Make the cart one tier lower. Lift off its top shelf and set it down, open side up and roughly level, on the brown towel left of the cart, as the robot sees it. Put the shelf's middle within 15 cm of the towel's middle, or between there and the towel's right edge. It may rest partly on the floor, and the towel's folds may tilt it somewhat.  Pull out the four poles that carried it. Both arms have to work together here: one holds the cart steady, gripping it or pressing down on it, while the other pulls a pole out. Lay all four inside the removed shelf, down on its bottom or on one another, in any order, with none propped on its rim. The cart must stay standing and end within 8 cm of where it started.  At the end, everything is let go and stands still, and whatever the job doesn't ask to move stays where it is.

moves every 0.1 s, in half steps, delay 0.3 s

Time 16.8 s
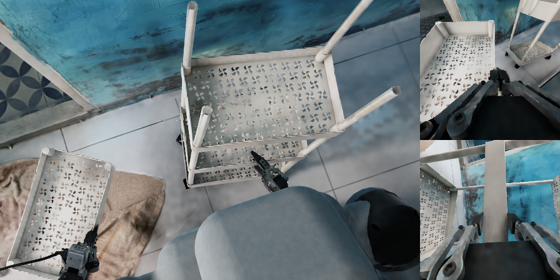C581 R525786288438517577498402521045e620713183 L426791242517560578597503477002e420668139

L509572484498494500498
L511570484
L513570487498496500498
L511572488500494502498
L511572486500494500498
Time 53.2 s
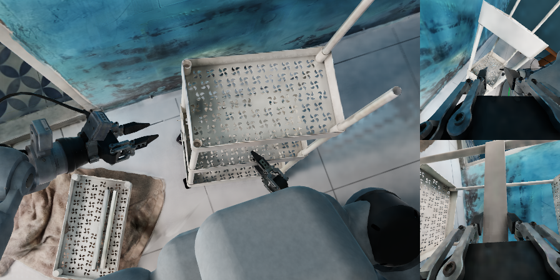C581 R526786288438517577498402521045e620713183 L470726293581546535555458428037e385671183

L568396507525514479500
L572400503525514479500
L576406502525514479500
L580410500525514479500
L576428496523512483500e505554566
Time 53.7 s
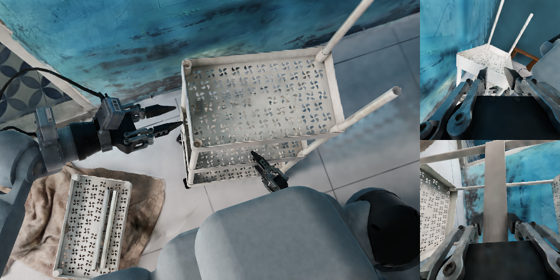C581 R526786288438517577498402521045e620713183 L485702296592525531539463415037e384691189

L572442491521510485500e503532560
L568456491517510489500
L568462491515510489500
L566468493515508489500e513532561
L566472491515508489500e513526559
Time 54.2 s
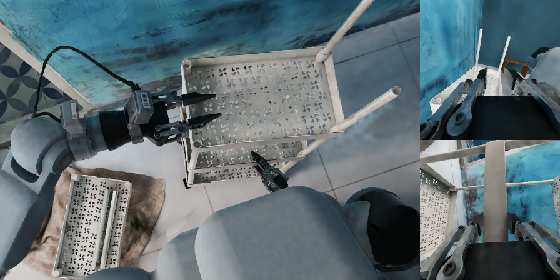C581 R526786288438517577498402521045e620713183 L505683295597503524524476406037e386711206

L568482491512508491500
L570484491512508491500
L572486491510506490500
L570488491510506490500
L570494491510506492500e533526560
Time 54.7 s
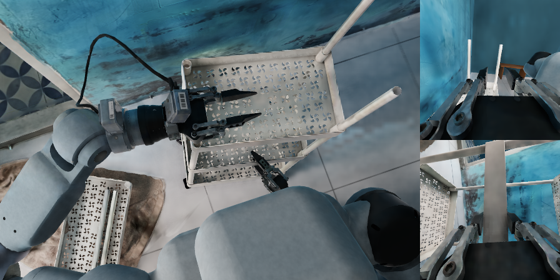C581 R526786288438517577498402521045e620713183 L520678294598493518517484403037e391721220

L570496495508504494500e535524560
L570500497506504496500
L568498497504504494500
L542498500
L534498502
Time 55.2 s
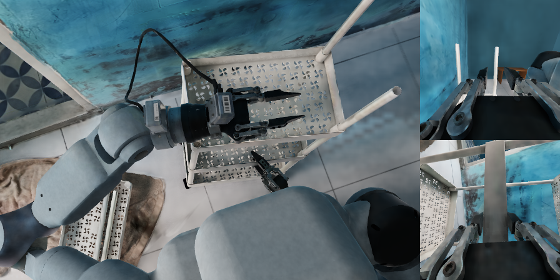C581 R526786288438517577498402521045e620713183 L538677293598485514512492401037e400730235

L536498506504500500500
L538500502
L528500501502502498500
L522498501
L518496503
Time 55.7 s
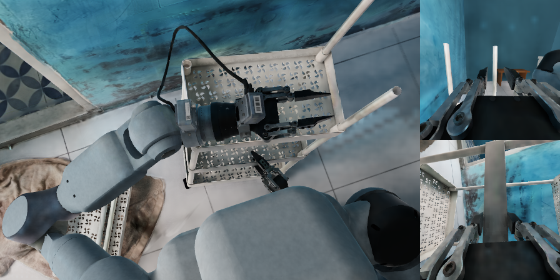C581 R526786288438517577498402521045e620713183 L549677293598482512511493401037e408735245

L516496505
L516498503
L516498503
L514498503e503490516
L512498503e499488514
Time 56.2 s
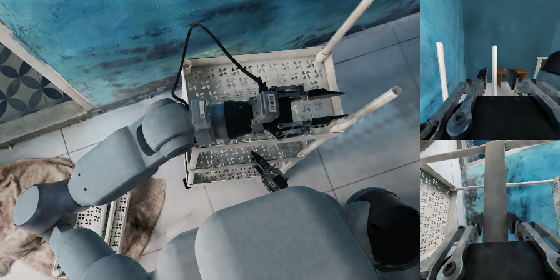C581 R526786288438517577498402521045e620713183 L555676294598481511510494401037e413736249

L506498502
hold
hold
hold
hold
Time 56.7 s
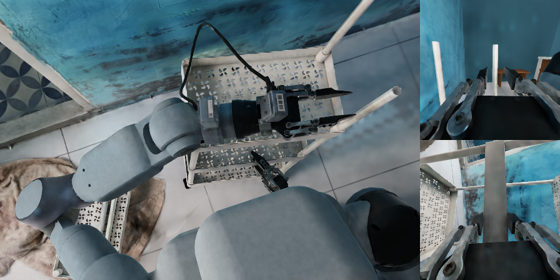C581 R526786288438517577498402521045e620713183 L557676294598482511510494401037e415735253

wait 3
L518496501
L534494502
L548494500500502500493
L552494504500502500493
L548494504500502502491
L540496502500502502495
L522498501500500500470
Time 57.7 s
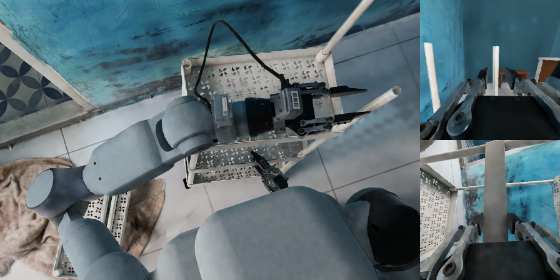C581 R526786288438517577498402521045e620713183 L564674294598481510509494401034e419736257

L508502500500500500472e498490510
L500502500500500500482e492488506
L500502500500500502485
L500502500500500502485
L500502500500500500485
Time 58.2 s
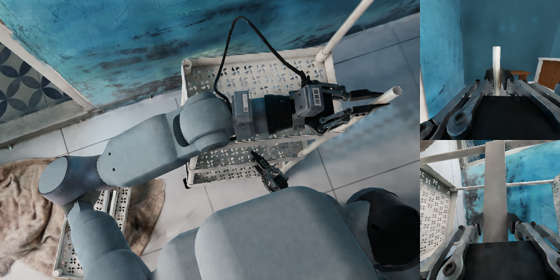C581 R526786288438517577498402521045e620713183 L571673295598481510509494401015e425735263

L502476502
L504450504
L504430502
L504432502e498444548
L502464502e489454532
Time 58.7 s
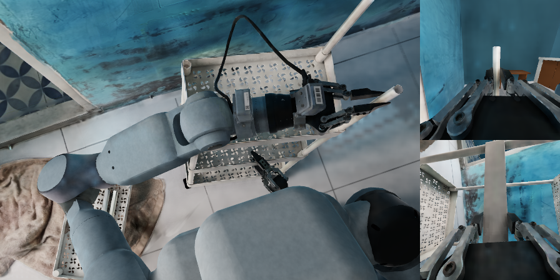C581 R525786288438517577498402520045e620713183 L571670295598482510509493401015e425733266

L502490502
hold
hold
hold
L472492493498502500490
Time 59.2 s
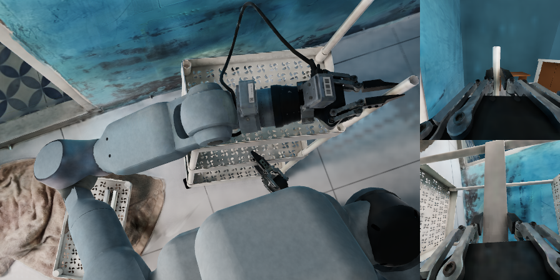C581 R526786288438517577498402521045e620713183 L572662295598481510509494401015e424727271

L445484483494504498490
L439480483
L441490475496504498490e440484459
L435496469492506498490e432480451
L433498469494506500490
L435504469494504500490
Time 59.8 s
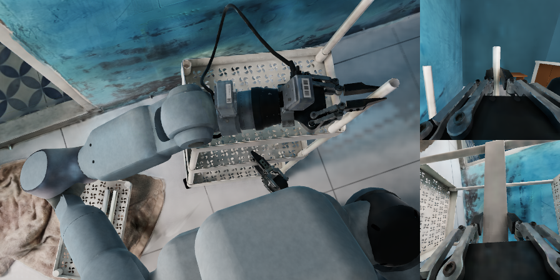C581 R526786288438517577498402521045e620713183 L561659292598480507505489401015e416725264

L435516471494504502490
L437522469494504504490
L439526473496502504490
L441532473496502506490e444472413
L443534475496502506490e448466411
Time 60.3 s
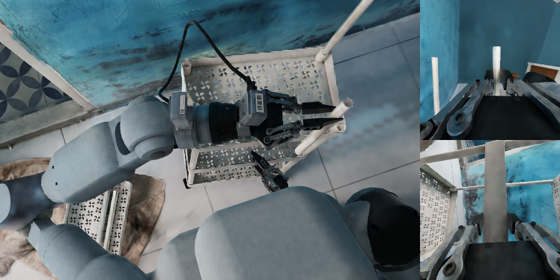C581 R526786288438517577498402521045e620713183 L546661285598481504501484401015e402722250

L445540479496500506490
L445544479496500508490
L447546480496500508490
L449546484498498508490
L449550484498498508490
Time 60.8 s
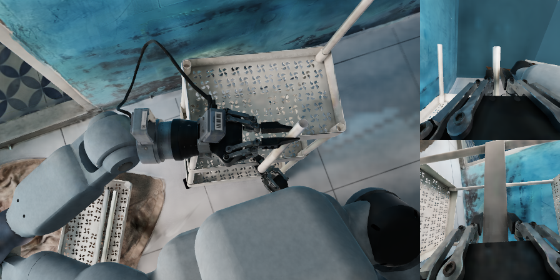C581 R526786288438517577498402521045e620713183 L530671279599488503501480402015e389715227

L451548484498498510490
L453552486498498510490
L453554486498496510490
L453554488496496510490
L453554488498496510490
